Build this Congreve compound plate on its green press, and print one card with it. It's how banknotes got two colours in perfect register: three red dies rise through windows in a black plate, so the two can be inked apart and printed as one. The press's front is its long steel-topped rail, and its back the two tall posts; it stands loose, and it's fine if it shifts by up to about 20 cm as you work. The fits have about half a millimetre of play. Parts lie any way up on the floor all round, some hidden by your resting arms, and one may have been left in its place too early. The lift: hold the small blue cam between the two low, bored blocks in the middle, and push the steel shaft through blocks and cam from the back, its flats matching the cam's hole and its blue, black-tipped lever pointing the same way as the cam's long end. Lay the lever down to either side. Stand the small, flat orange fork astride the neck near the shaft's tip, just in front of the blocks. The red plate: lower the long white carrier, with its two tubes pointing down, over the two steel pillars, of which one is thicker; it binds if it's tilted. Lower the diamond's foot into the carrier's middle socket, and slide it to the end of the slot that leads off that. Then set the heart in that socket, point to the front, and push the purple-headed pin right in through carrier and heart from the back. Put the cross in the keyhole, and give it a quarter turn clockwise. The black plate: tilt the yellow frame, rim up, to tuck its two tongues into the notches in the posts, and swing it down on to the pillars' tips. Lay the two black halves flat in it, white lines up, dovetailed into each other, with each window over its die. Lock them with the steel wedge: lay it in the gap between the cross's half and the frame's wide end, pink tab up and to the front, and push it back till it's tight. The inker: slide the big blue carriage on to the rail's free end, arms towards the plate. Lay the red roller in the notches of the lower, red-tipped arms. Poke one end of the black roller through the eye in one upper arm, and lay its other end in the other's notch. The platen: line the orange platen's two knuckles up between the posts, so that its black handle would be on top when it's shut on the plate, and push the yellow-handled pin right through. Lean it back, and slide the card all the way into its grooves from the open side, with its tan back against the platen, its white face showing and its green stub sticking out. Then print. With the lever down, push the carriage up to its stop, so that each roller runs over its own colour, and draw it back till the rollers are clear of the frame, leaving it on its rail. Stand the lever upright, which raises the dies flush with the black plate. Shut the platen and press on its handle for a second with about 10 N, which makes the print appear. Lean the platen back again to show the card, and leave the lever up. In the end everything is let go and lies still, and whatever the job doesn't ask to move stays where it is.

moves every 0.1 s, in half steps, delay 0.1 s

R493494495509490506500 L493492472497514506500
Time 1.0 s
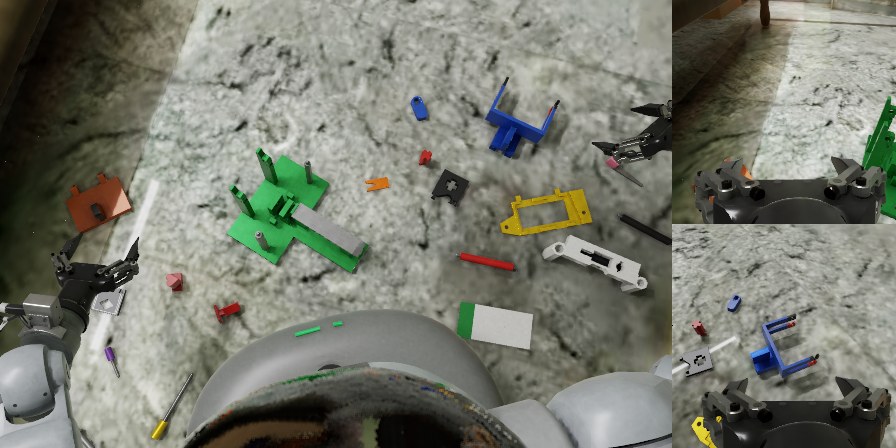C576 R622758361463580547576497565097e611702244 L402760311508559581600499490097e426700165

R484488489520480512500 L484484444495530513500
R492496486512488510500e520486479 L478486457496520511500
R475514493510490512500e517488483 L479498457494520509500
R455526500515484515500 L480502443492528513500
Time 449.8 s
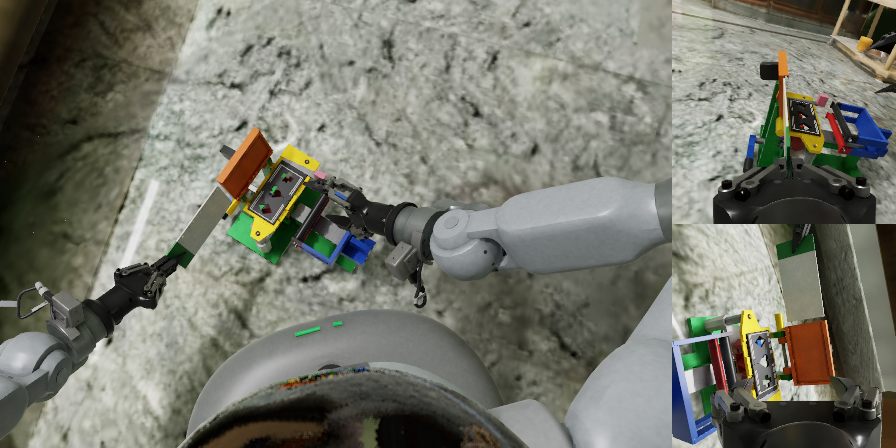C576 R490754324428558538458420543086e615653297 L433769305557549565581474448003e368656210

L506502499
L504502499
L504500499
hold
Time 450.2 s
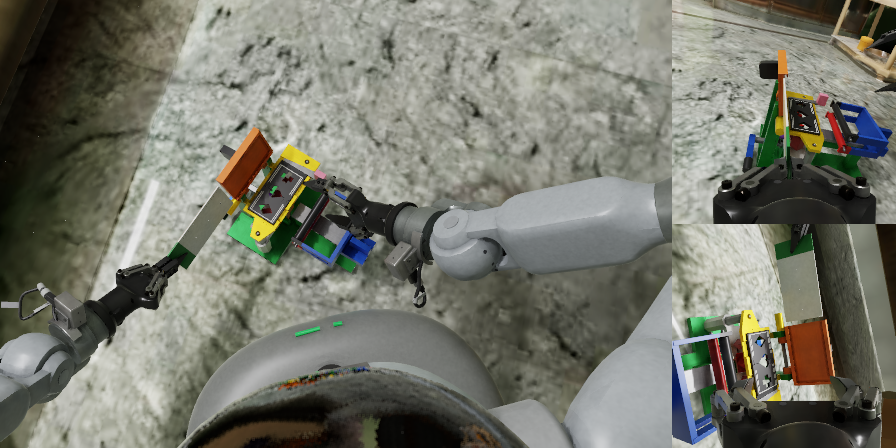C576 R489754325428558538458420543086e615653297 L433769305557549566581474448003e368656211

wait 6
L502500500
L504500501
L506500503
L507500507
L507500507
L504500509
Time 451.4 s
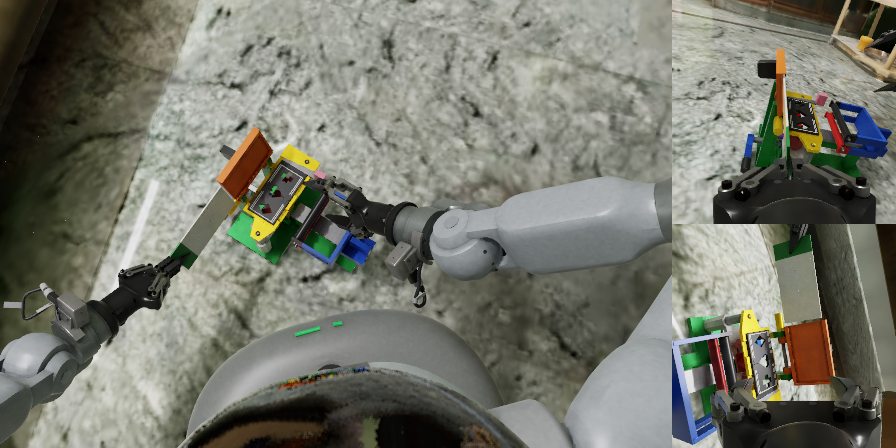C576 R489754325428558538458420543086e615653297 L434770305557549565581474448003e368657211

L506498513
L507498518
L505498517
L505496515
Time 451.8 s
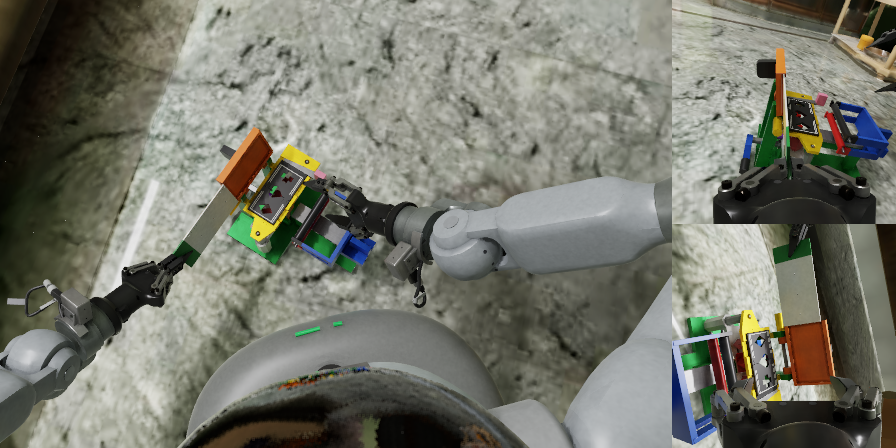C576 R489754325428558538458420543086e615653297 L435770306557550565581473448003e369657211

L503494515
L504492513
L506492513
L506492513
L506492513
L506492513
L506492513
L506492513
L506492513
L506492513
L506492513
L506492513
L502492509
L499490506
L498490502
L494490497
L496494497
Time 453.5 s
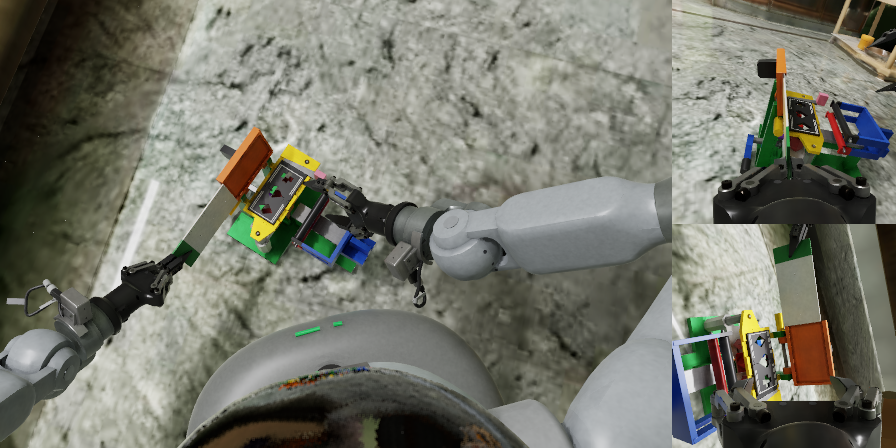C576 R489754325428558538458420543086e615653297 L435770306557549565581474448003e369657211

hold
hold
hold
L500500502500498498498
hold
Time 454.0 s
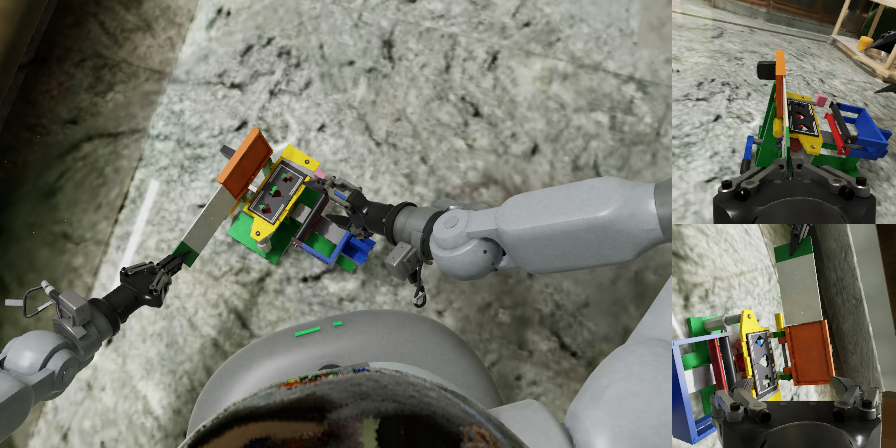C576 R489754325428558538458420543086e615653297 L435769306557549566581474448003e368657211

L499502504
L503500507
L505500507
L504500509
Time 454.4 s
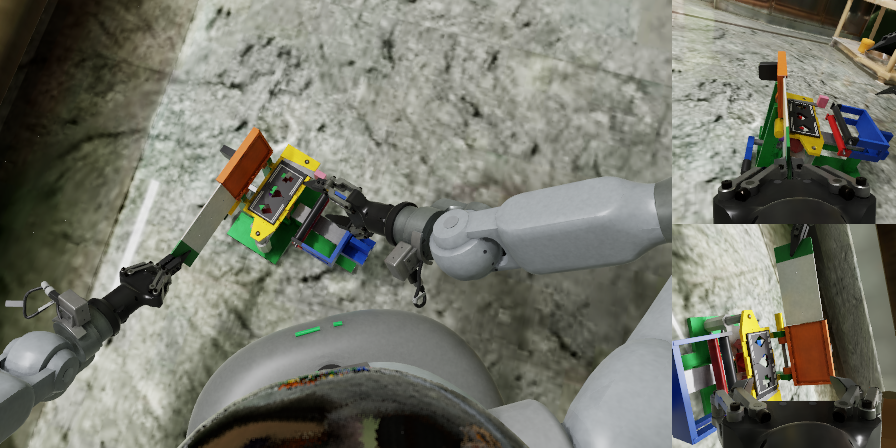C576 R489754325428558538458420543086e615653297 L435770306557549566582473449003e369657211

L504500511
L502498511
L500500508
L499500506
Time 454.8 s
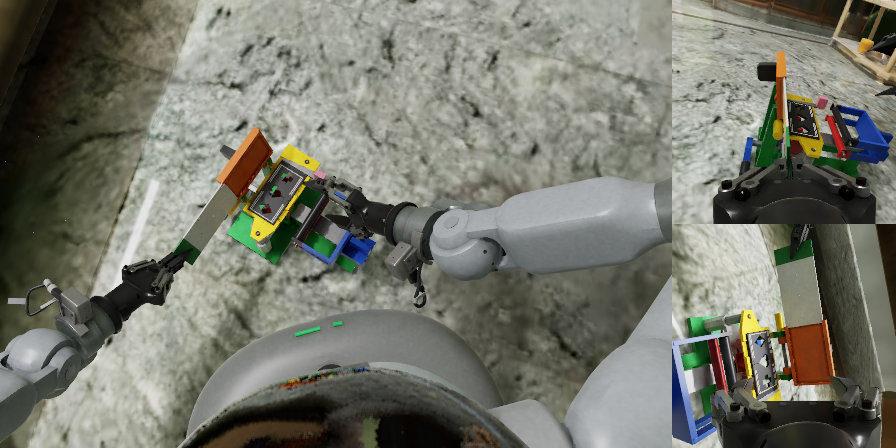C576 R489754325428558538458420543086e615653297 L435770307558548566581473449003e369658212

L501500504
L499500504
L499500504
L499500504
L499500504
L499500504
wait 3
L504500511502498500498
L510500520
L515500527
L515498529
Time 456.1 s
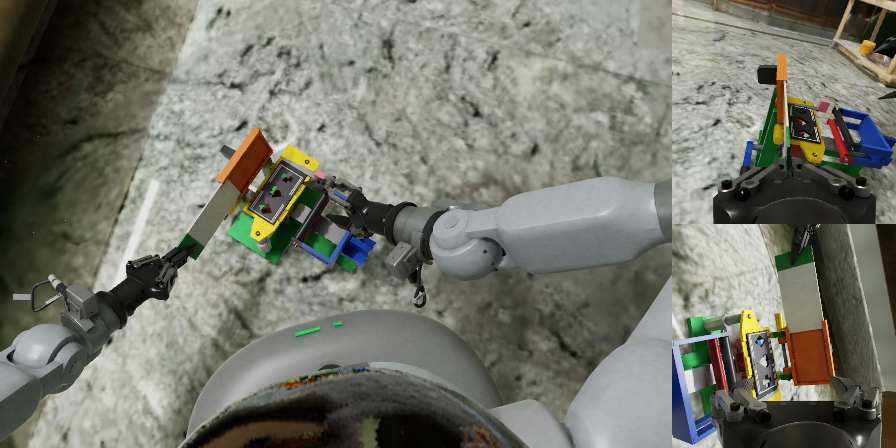C576 R489754325428558538458420543086e615653297 L437770310557548567582473449003e369659213

L516498532
L516498532
L516500532
L517500530
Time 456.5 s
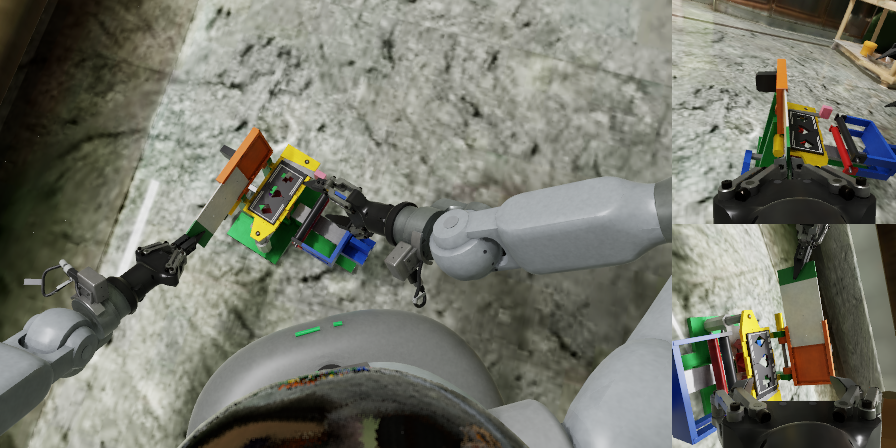C576 R489754325428558538458420543086e615653297 L441770316557548567582473449003e370662216

L517500530
L515498529
L516498532
L516500532
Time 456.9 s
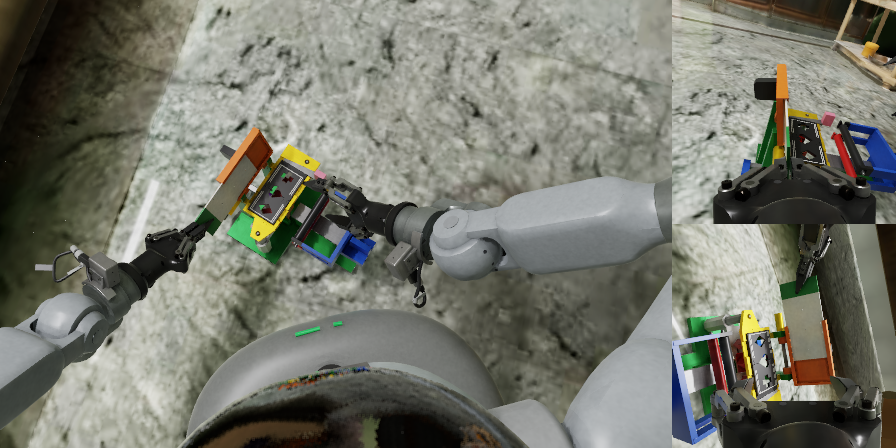C576 R489754325428558538458420543086e615653297 L444770321557548567582474449003e372665219

L516500532
L513500527
L510500520
L507500516e506512499
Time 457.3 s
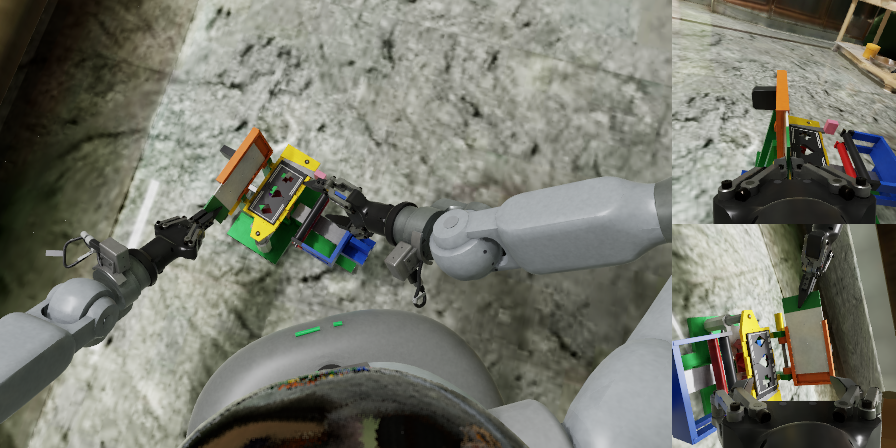C576 R489754325428558538458420543086e615653297 L448770327557548567582474449003e373668222

L506500513e504512499
L506500513
L506500513
L506500513
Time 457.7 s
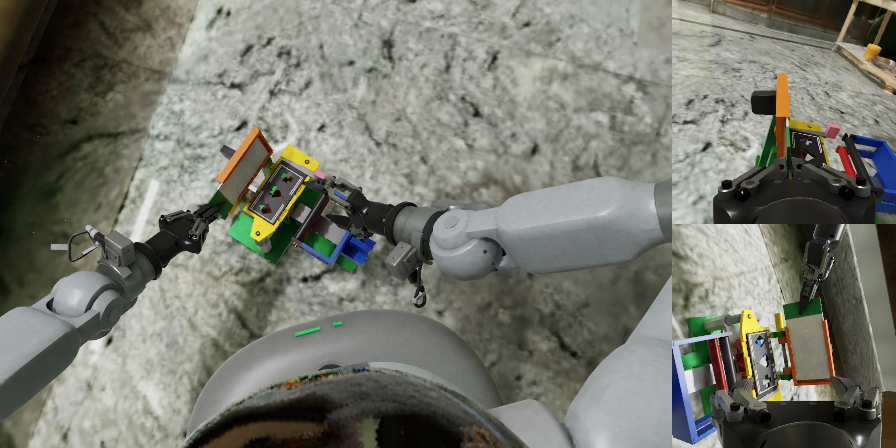C576 R489754325428558538458420543086e615653297 L449770329557548567582473449003e374669223

L502500509
L501500506
L501500504
L501500504
L499500504
L499500504
L501500504
L501500504
L501500504
L501500504
L501500504
L501500504
L501500504
L501500504
L499500504
L500500502
L500500500
L500500500502500502514
L500500500502500502508
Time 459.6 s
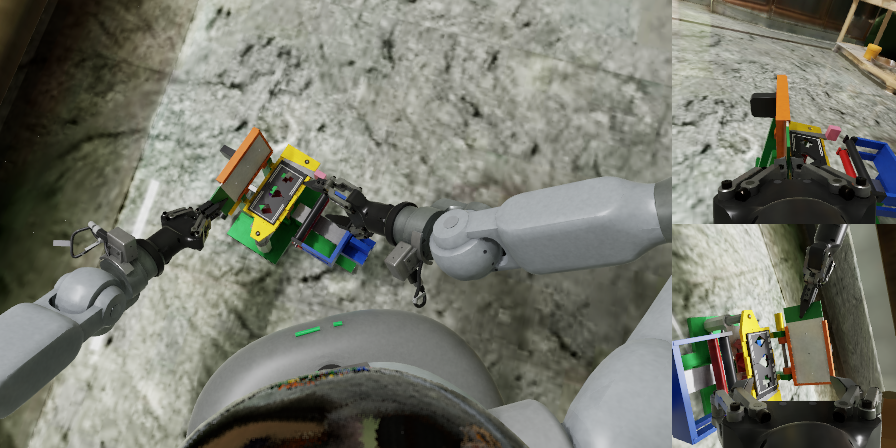C576 R489754325428558538458420543086e615653297 L450770330557548567582474449004e374670224

L502500500500500500506
L504500499
L502500498
L503500496
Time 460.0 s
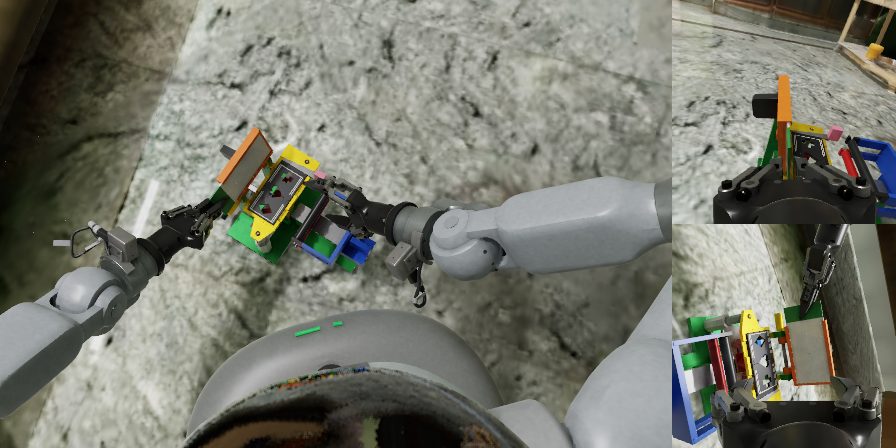C576 R489754325428558538458420543086e615653297 L450770331556548567582474449011e374670223

L498496491
L492492486
L486488479
L485484473
L482484468
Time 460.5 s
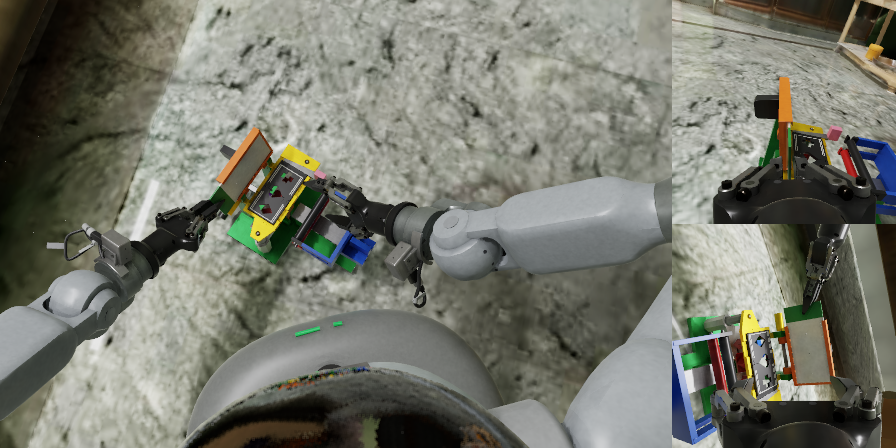C576 R489754325428558538458420543086e615653297 L447768329556548567582475449011e373668222

L482482468
R511496494489508504500 L469502460503502505500
R521492488478518508500 L461522450508502510500
R520490490482516507500 L466530453504500509500
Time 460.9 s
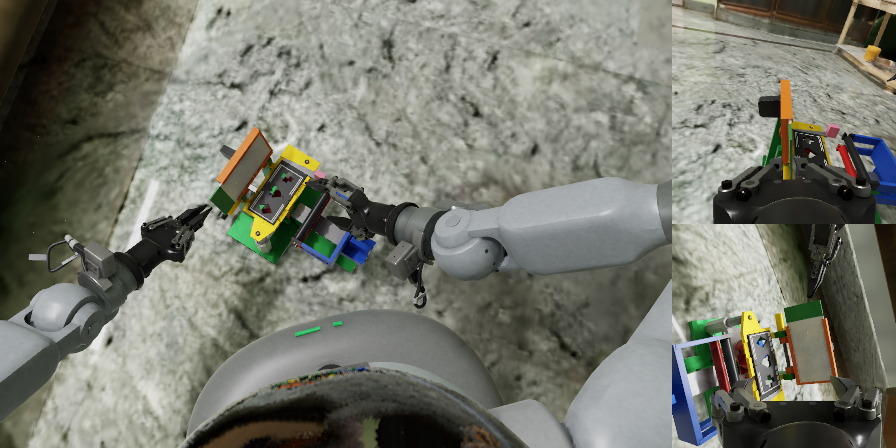C576 R491754324429559537461422549086e616653296 L442765323556547568583478448011e371664218

R516492489485512505500 L475548471503500507500
R519496487482514507500 L480560486505500507500
R523498486482516509500 L481580482502500509500
R516498493489510504500 L486552485e515532497
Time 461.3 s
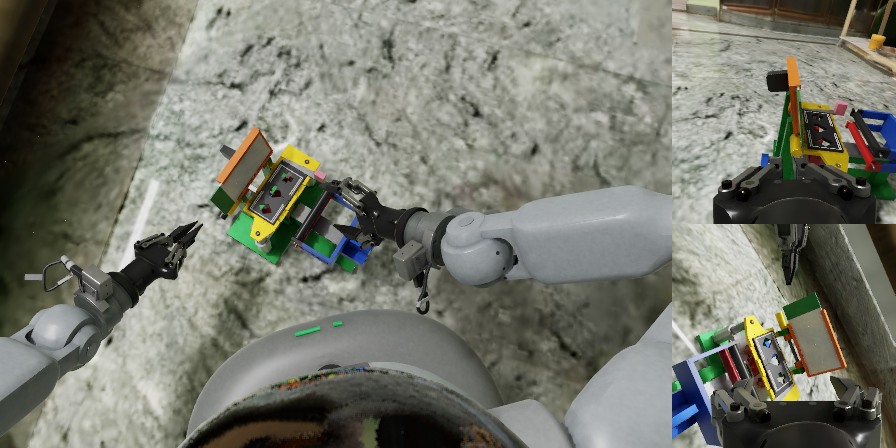C576 R495753321430561537470428563086e620653292 L437775319553547570584484448011e372667217

R516502493489510504500 L489552492503500505500e519538497
R518504489484514507500 L492562500505502505500
R525510484482518507500 L492580499503502507500
R516504491489512504500 L491552496
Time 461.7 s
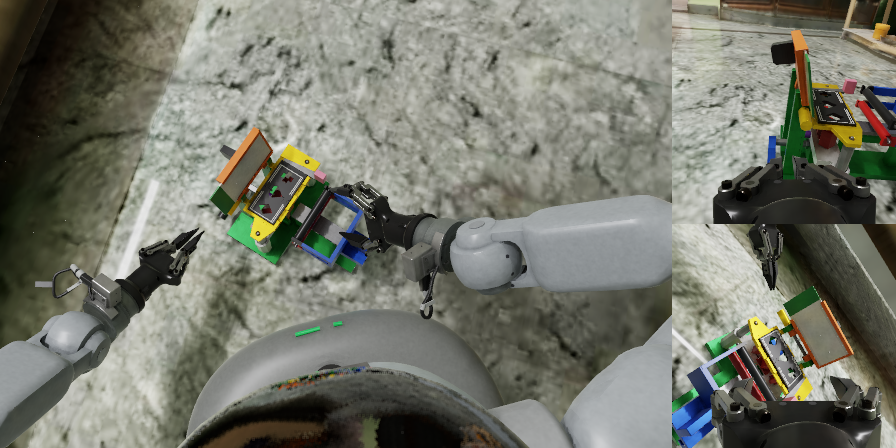C576 R498755319431562537479434572086e623653289 L435786319552547572584489447011e376675218

R514506488489510504482 L494552499501500504500
R519510487484514507482 L501564506503500507500e538554505
R525516484482516507486 L505580507503502507500e550568507
R518510493489510504500 L495550503
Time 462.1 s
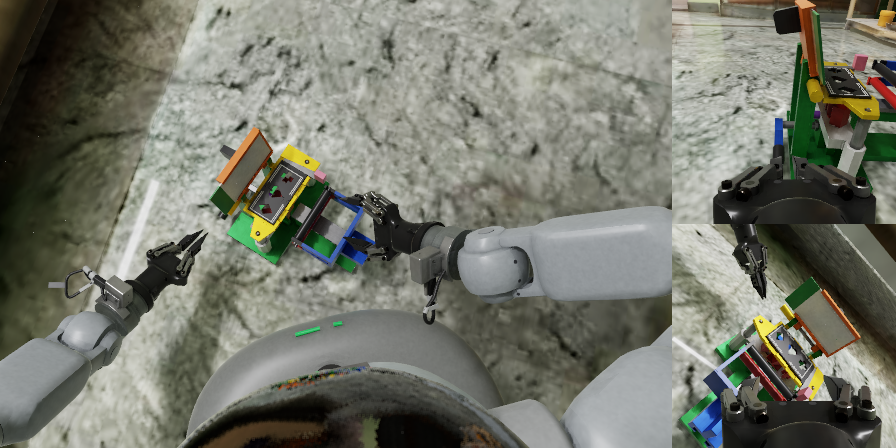C576 R502757317432563537489441580071e625653286 L435798321550548572584493447011e382684221

R518512493489512504485 L497544516503500507500
R520518492485516505486 L509552528504500509500
R525524486482518507490 L524562535506500509500
R517512495491510504500 L507540518503500507500e541538510
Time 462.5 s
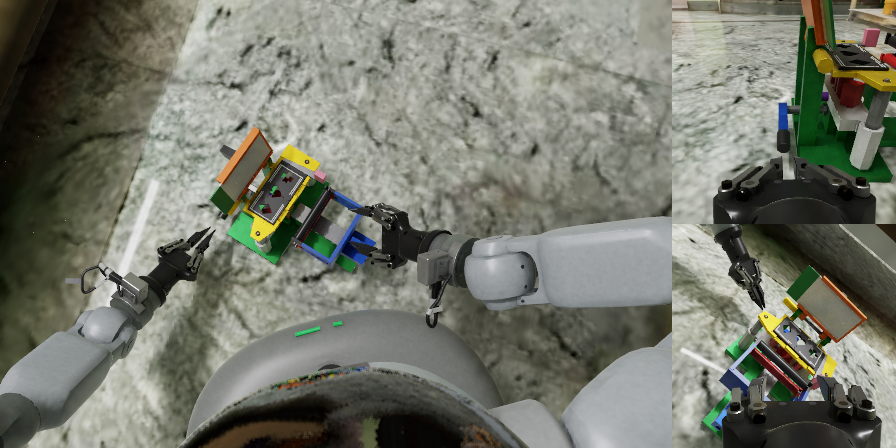C576 R505760314433564537499450586056e627654283 L437808326548548574585498447011e390693224

R522520492487514504485 L496518501e518518493
R527532487478522508485 L491504496
R530542483474526509475 L501502494
R528542489474528509483 L503502493
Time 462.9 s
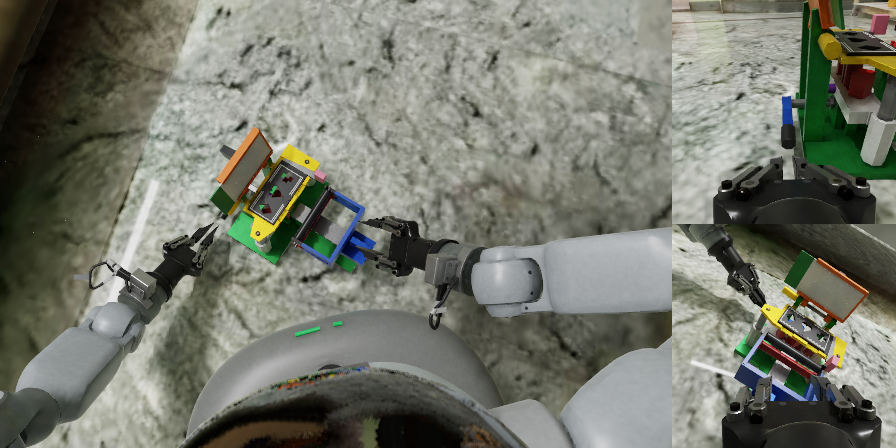C576 R510765311434566536513462592040e628656281 L437811328546548575585500447011e395697225

R520540492476528510485 L503504493
R515538495478526508493 L501502494
R507524497485514505500 L501502494
R502518502487514506500 L501502496e507508487
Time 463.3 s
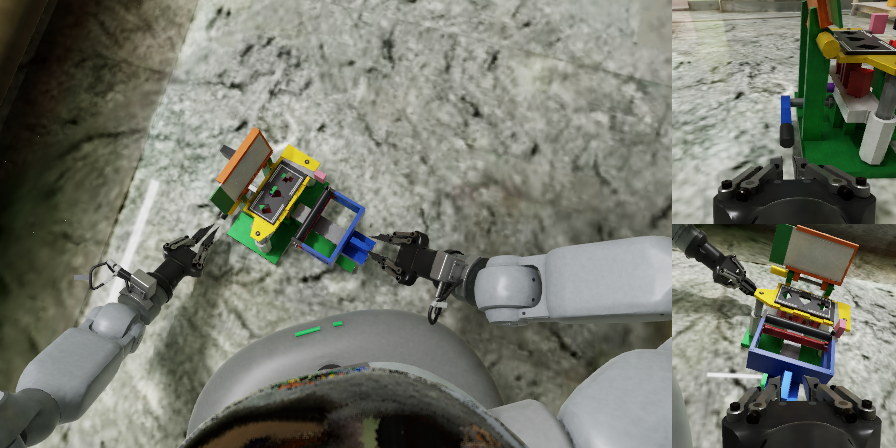C576 R514773309437568537531479593023e627659280 L437811327547548574585500447011e395697225

R500520502485518505500 L501500496e507508485
R498522500487516506500
R498512502493508505500 L505500497
R499510504493508503500 L505502497
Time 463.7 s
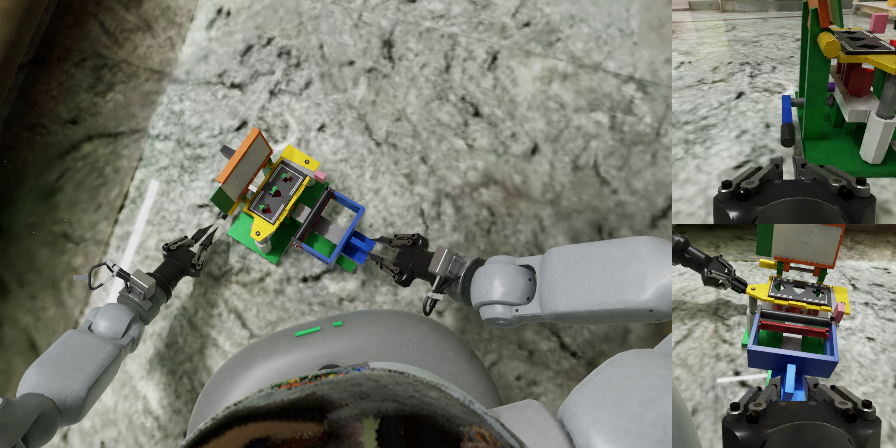C576 R514777309438569537542489590023e626662280 L437811327546548574585500447011e395698223

R495510505491512504500 L503502496
R493512505491512504500
R493512505491512504500
R493510505491510504500
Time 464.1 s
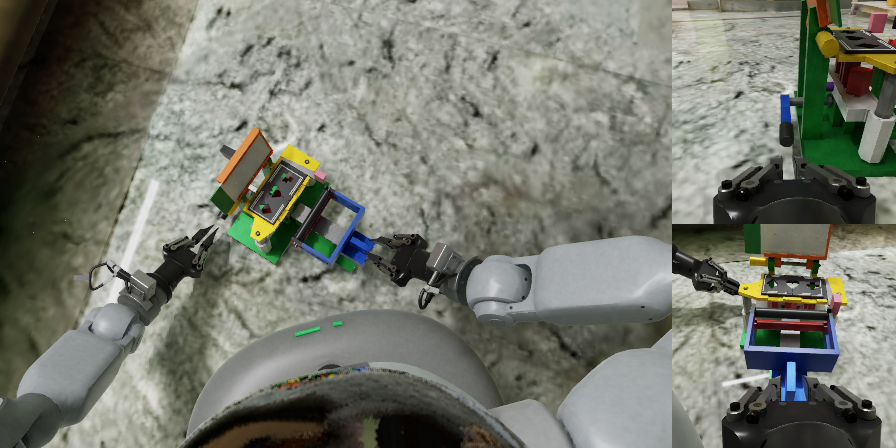C576 R513779310439570537549497587023e625664281 L437811327547548574585500447011e395698223

R495506503496506501500 Le506506491
R499502504 Le506506491
hold
hold
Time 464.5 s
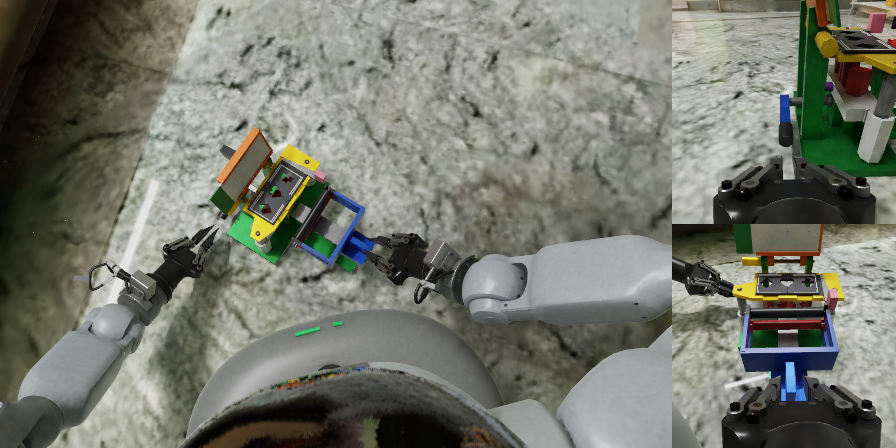C576 R513780310440570537552499585023e624665281 L437811327547548574585500447011e396699222

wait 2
R491510504498498502500
R484520507
R486518512
R486514508
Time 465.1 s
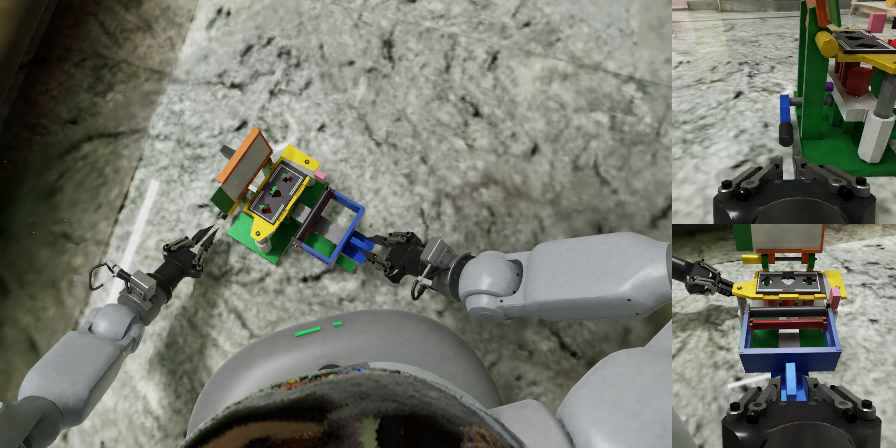C576 R511783311439571536551501586023e623666282 L437811327547548574585500447011e396699222

R488512508
R489512506
R491510504
R491508504
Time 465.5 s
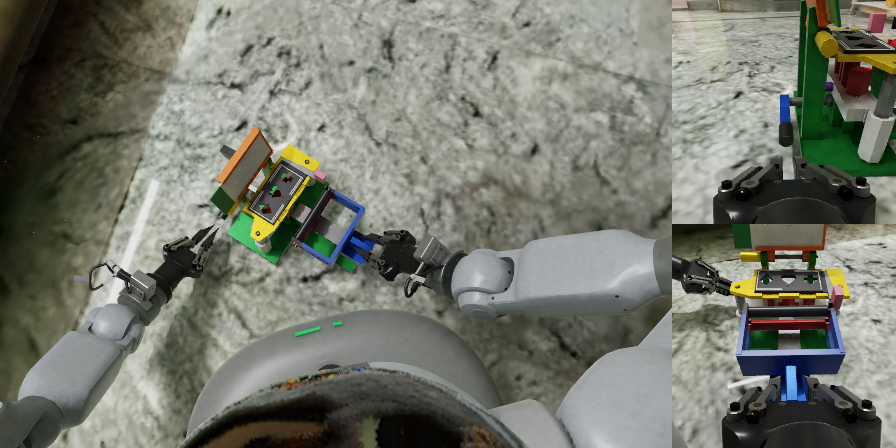C576 R509785313439571536551501586023e620669284 L437811327547548574585500447011e396699222

R493506505
R493506505
R493506503
R495504503500500500477
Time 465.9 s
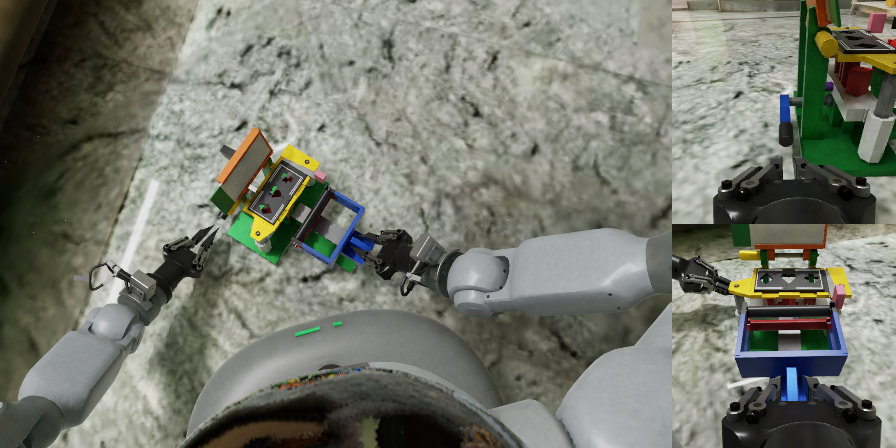C576 R508787313439571536551501586023e619670284 L437811327547548574585500447011e396699222

R498502502500500500477
R500500502500500500486
R500500500500500500489
R500500500500500500489
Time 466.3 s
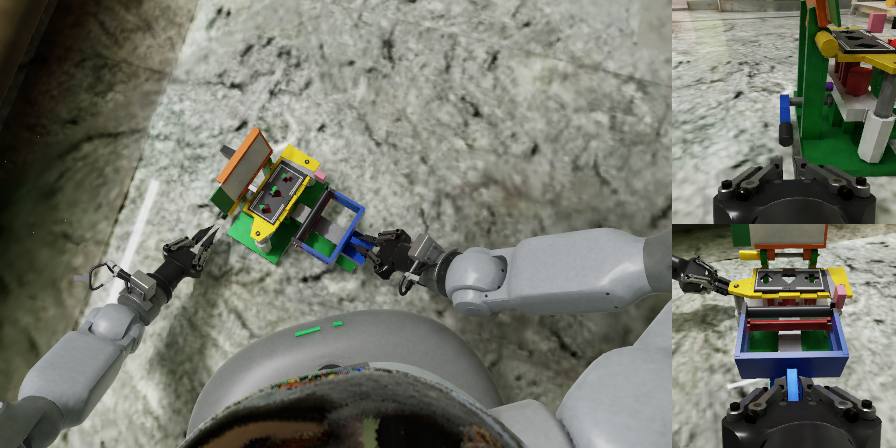C576 R507787313439571536551501586012e619671285 L437811327547548574585500447011e396699222

R500500500500500500489
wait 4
R489500506
R479500512
R472500517
R470500519
R470500521
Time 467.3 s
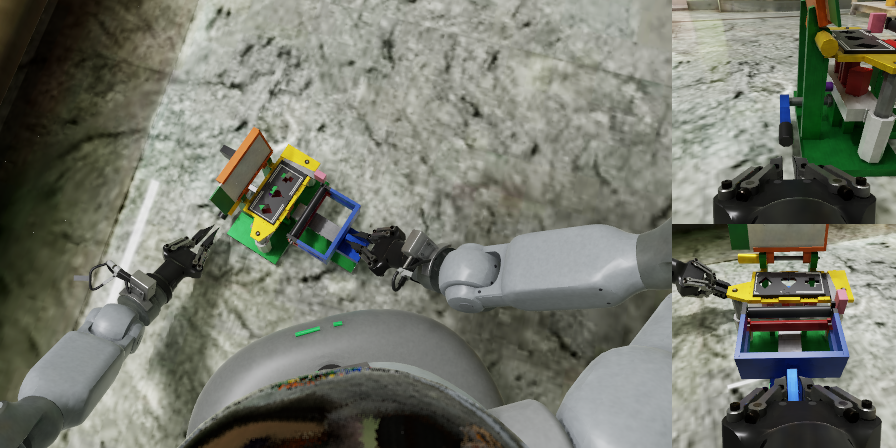C576 R504787315439571536552501586012e617672286 L437811327547548574585500447011e396699222

R465500522
R500500500500500500490
R500500500
R507500495
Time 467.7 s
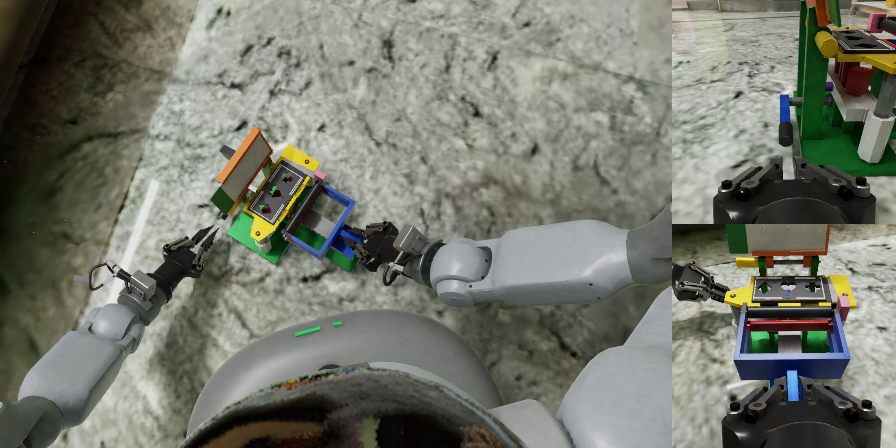C576 R502787317439571536552501586012e615673287 L437811327547548574585500447011e396699222

hold
hold
hold
R495500503
R491500506
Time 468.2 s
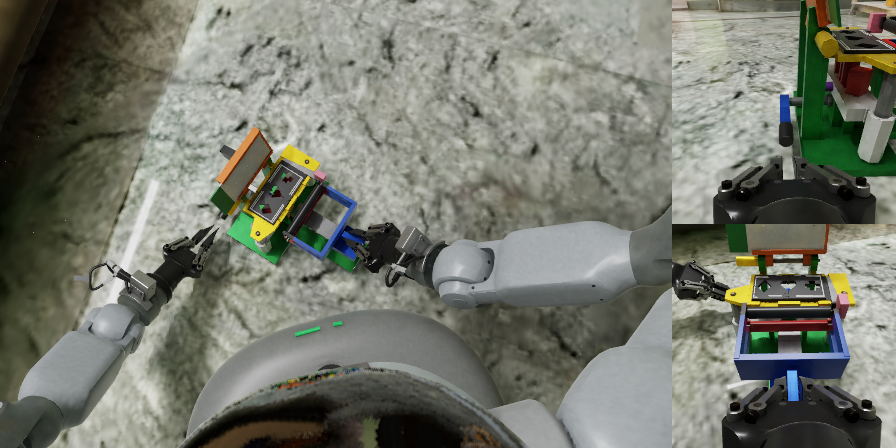C576 R503787316440571536552501586012e616672287 L437811327547548574585500447011e396699222

R486500508
R484500509
R482500511
R482500511
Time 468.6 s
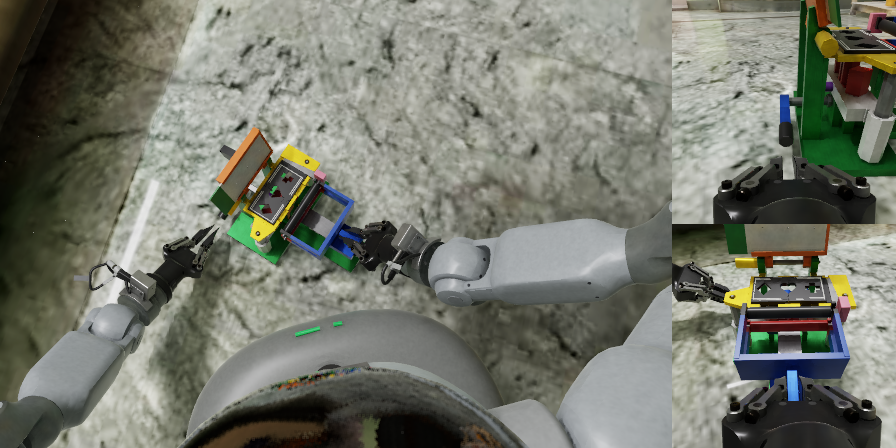C576 R501787317440571536552501585012e614673288 L437811327547548574585500447011e396699222

R482500511
R482500511
R482500511
R482500511
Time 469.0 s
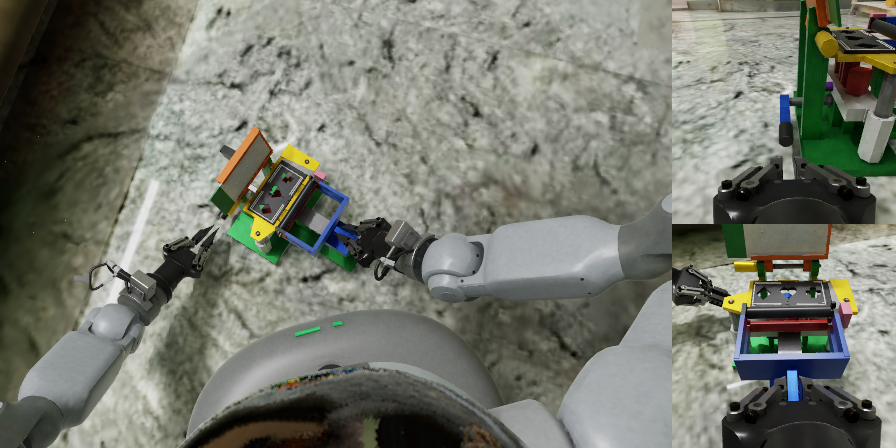C576 R499787319440571536552501585012e613674289 L437811327547548574585500447011e396699222

R481500513
R481500513
R481500513502502500490
R482500511
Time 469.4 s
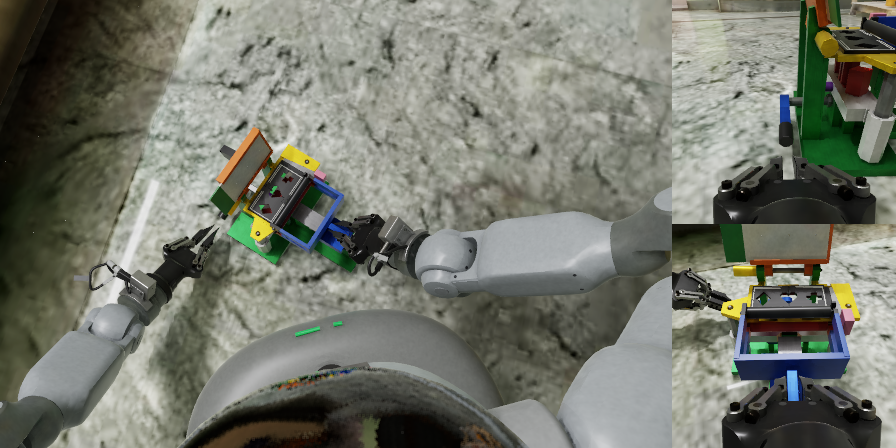C576 R496787321440571536552501585012e611675290 L437811327547548574585500447011e396699222

R482500511
R486500510
R486500510
R486500510
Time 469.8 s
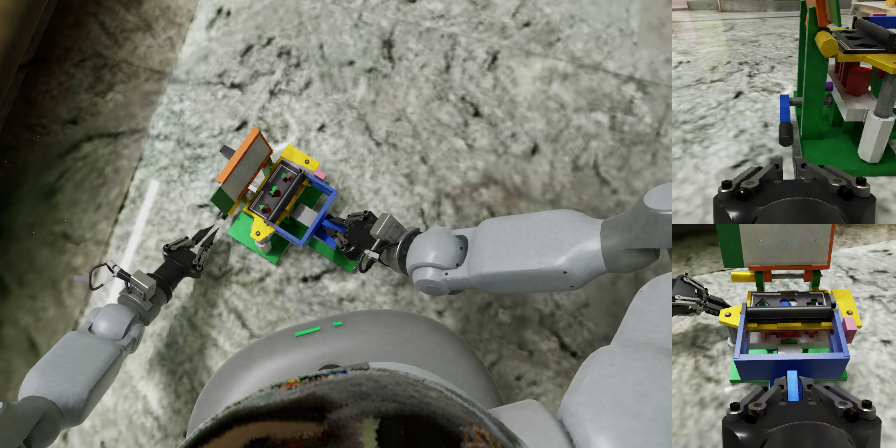C576 R493787322440571537553500585012e609676291 L437811327547548574585500447011e396699222

R486500510
R486500510
R484500509
R484500509
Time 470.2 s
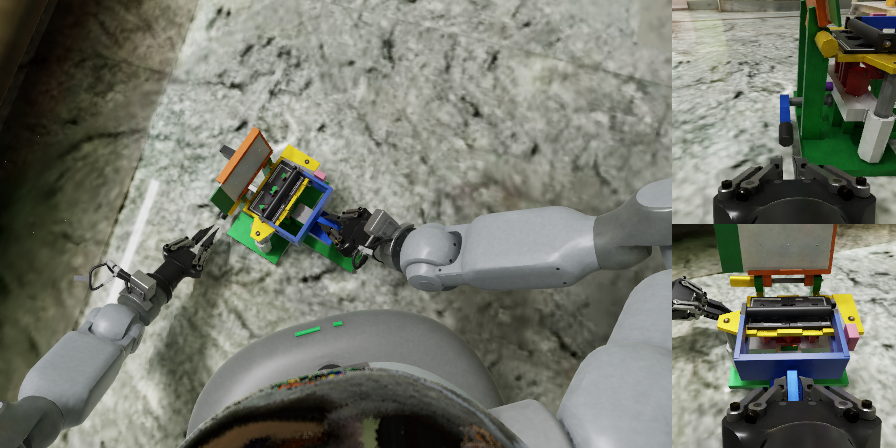C576 R491787324440571537553500585012e607677292 L437811327547548574585500447011e396699222

R486500510
R486500510
R486500510
R486500510
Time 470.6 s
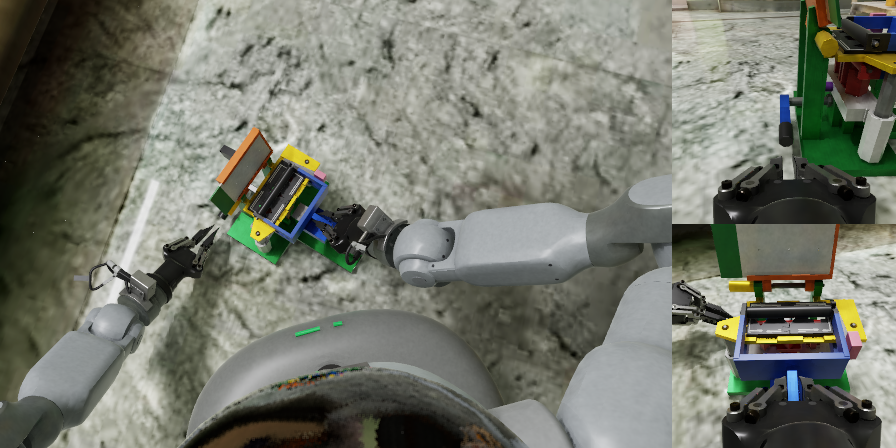C576 R488787325440571537553500585012e605678293 L437811327547548574585500447011e396699222

R486500510
R484500509
R484500509
R486500510502500502490
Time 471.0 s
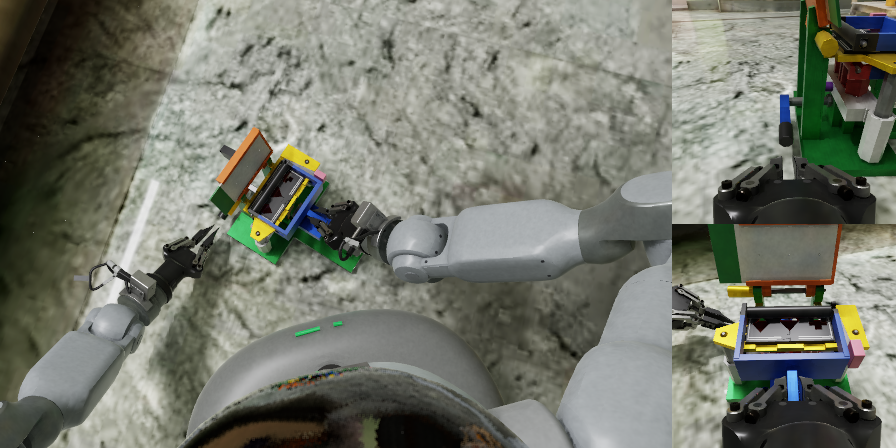C576 R485787327440571537553500585012e603679294 L437811327547548574585500447011e396699222

R491500506
R491500506
R491500506
R488500508
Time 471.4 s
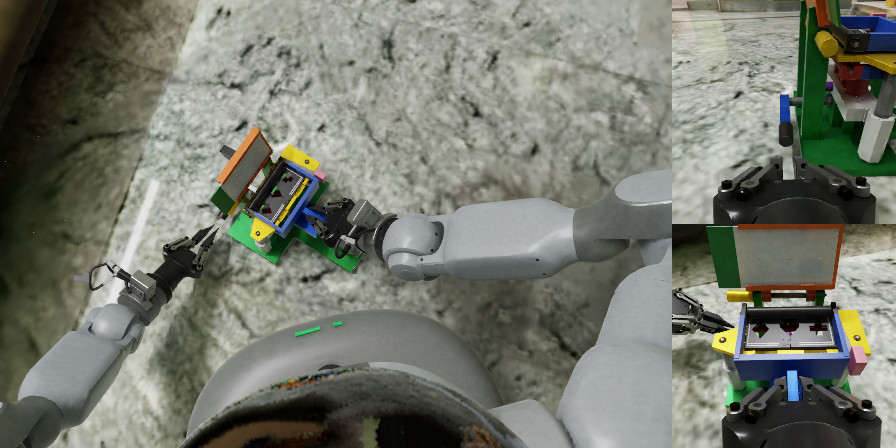C576 R484787328440571537553500585012e602679294 L437811327547548574585500447011e396699222

R488500508
R491500506
R495500503
hold
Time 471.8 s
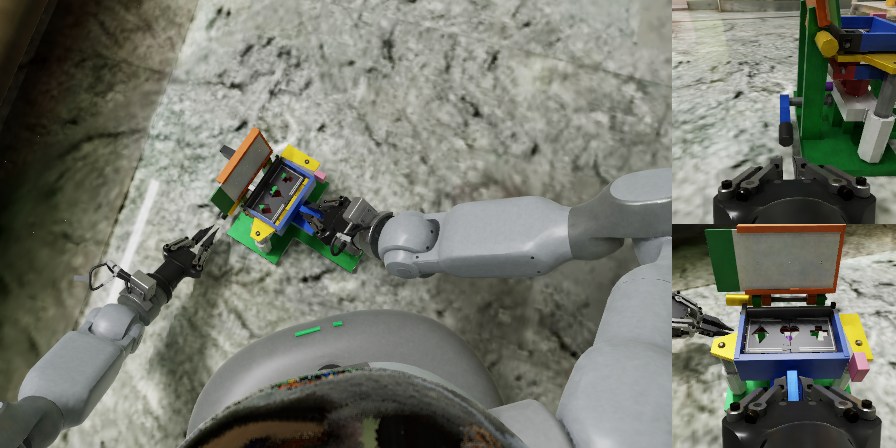C576 R482787329440570537553500585012e600680295 L437811327547548574585500447011e396699222

hold
hold
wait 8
R507500495
R518500489
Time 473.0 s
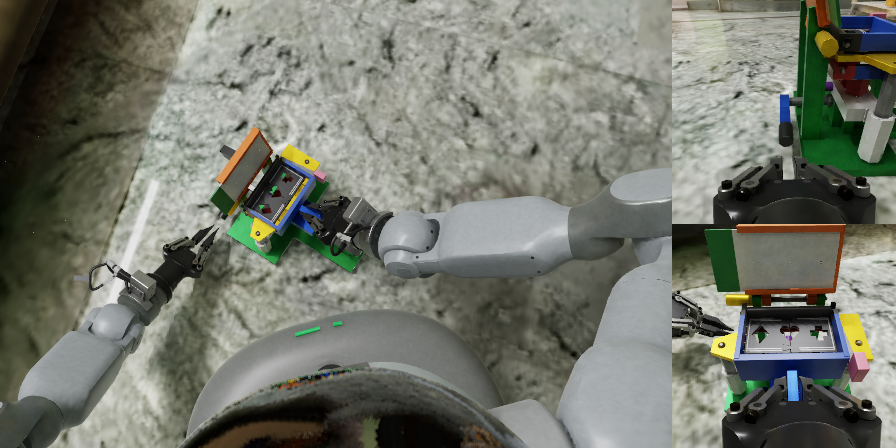C576 R482787329440570537553500585012e601680295 L437811327547548574585500447011e396699222

R525500484
R528500483
R528500483
R528500483
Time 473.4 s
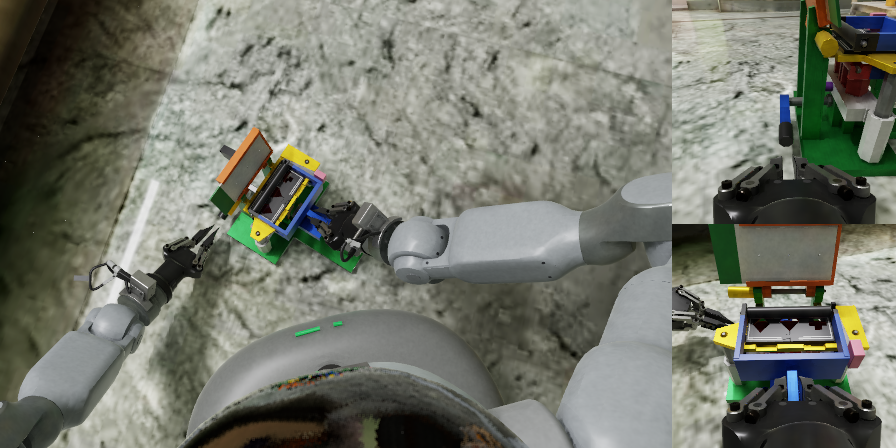C576 R486787326440570537553500585012e604679293 L437811327547548574585500447011e396699222

R528500483
R528500481
R530500481
R528500481
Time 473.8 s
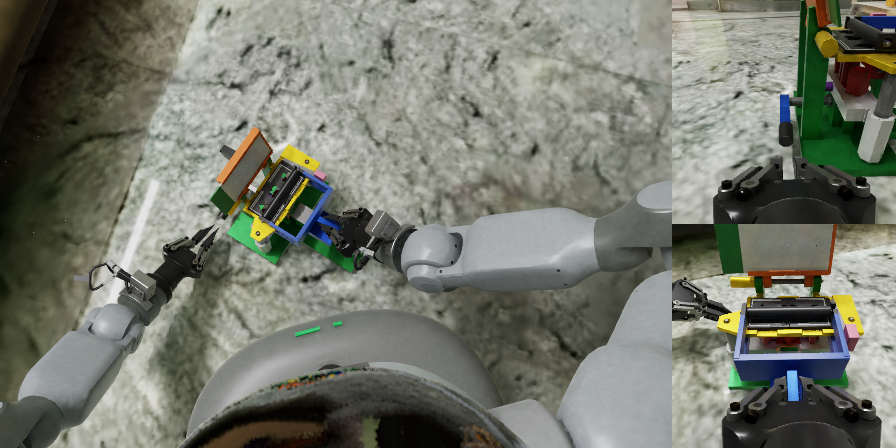C576 R492787323440570537553500585012e608677291 L437811327547548574585500447011e396699222

R528500483
R528500483
R518500489
R516500489
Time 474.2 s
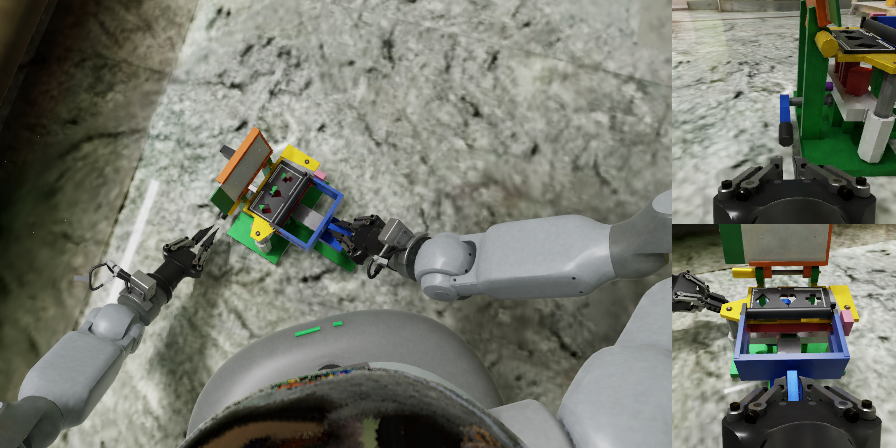C576 R496787320440570537553500585012e611675289 L437811327547548574585500447011e396699222

R516500489
R516500489
R512500492
R512500492
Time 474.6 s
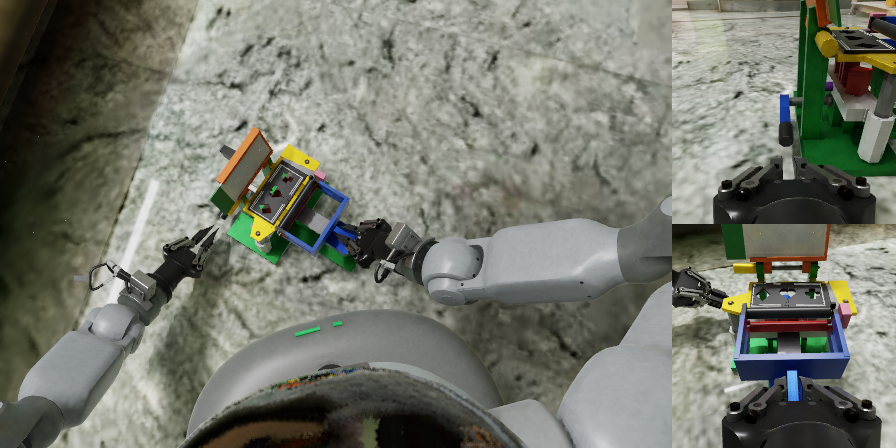C576 R499787319440570537553500585012e613674288 L437811327547548574585500447011e396699222

R512500490
R510500492
R509500494
R512500492
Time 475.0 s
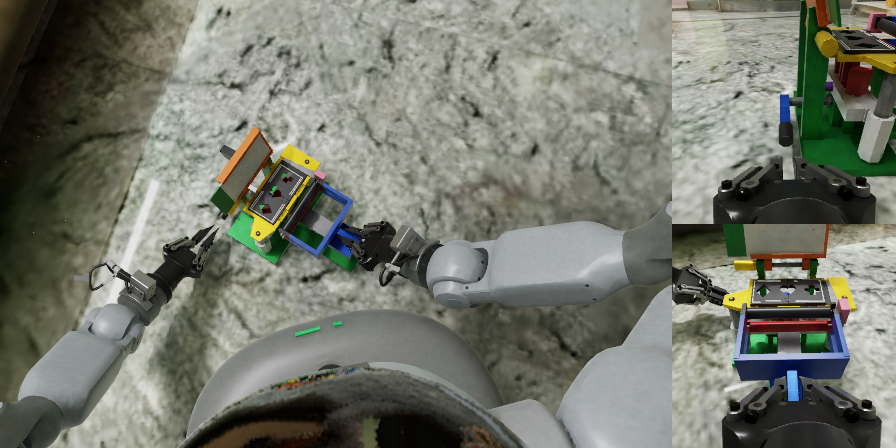C576 R501787318440570537553500585012e614674287 L437811327547548574585500447011e396699222

R509500494
R505500497
hold
hold
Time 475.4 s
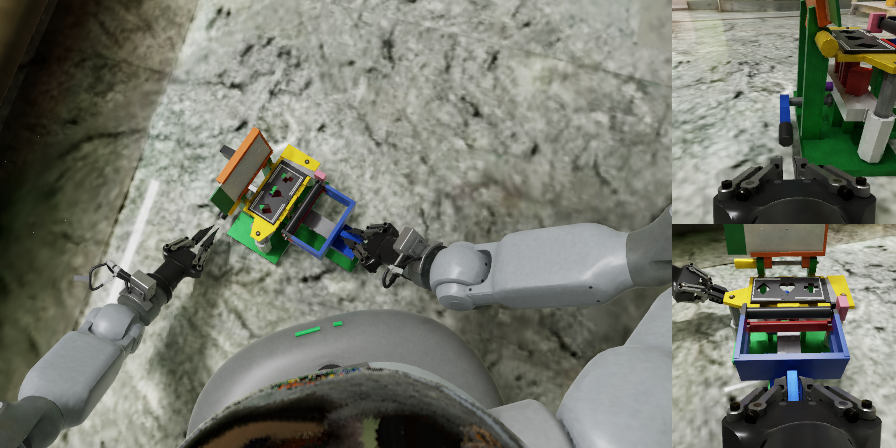C576 R502787317440570537553500585012e615673286 L437811327547548574585500447011e396699222

hold
R500500498500502500514
R500500498500502500511
R498500500500500500509
R498498502
hold
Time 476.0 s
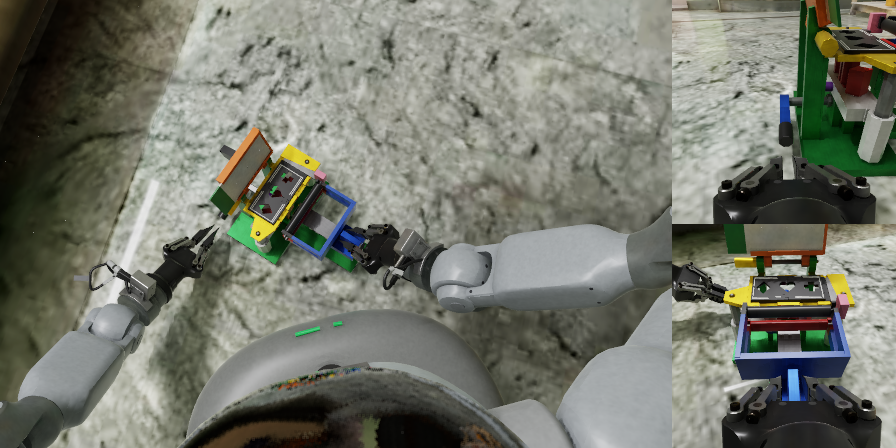C576 R502787316440570538553500585022e615673286 L437811327547548574585500447011e396699222

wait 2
R504492499
R509488496
R516482491
R521478488
